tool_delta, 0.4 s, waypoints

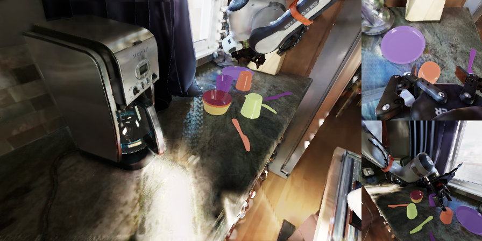R 335 300 838, 43 76 48, 74 0 -67, 88. Camera 428, 1 61 79, 100 -1 0

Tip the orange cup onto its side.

R487496512500499499500
